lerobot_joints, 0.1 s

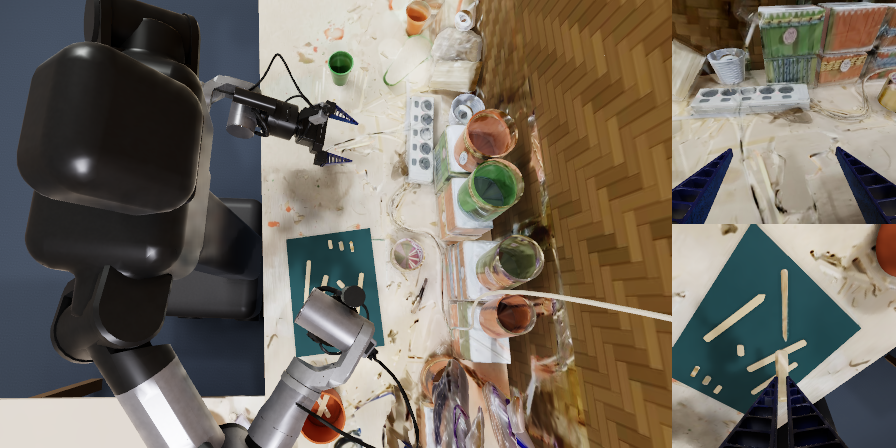R joints -52 -65 52 -118 -74 86 11, 293 -210 122, 0 0 -100, -63 -78 0, 10. L joints 33 15 -11 -116 15 2 94, 334 228 84, 95 -12 -30, -12 -99 3, 103. Camera 309 -190 1102, -1 19 -98, 100 4 0
{"right_j1.pos": -52.0, "right_j2.pos": -64.8, "right_j3.pos": 51.6, "right_j4.pos": -117.7, "right_j5.pos": -74.2, "right_j6.pos": 86.3, "right_j7.pos": 10.6, "right_grip.pos": 10, "left_j1.pos": 32.5, "left_j2.pos": 15.3, "left_j3.pos": -11.0, "left_j4.pos": -116.1, "left_j5.pos": 14.7, "left_j6.pos": 2.2, "left_j7.pos": 94.2, "left_grip.pos": 100}

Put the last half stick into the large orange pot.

{"right_j1.pos": -46.2, "right_j2.pos": -76.9, "right_j3.pos": 46.9, "right_j4.pos": -117.7, "right_j5.pos": -79.9, "right_j6.pos": 81.3, "right_j7.pos": 3.7, "right_grip.pos": 0, "left_j1.pos": 32.5, "left_j2.pos": 15.3, "left_j3.pos": -11.0, "left_j4.pos": -116.1, "left_j5.pos": 14.7, "left_j6.pos": 2.2, "left_j7.pos": 94.2, "left_grip.pos": 100}
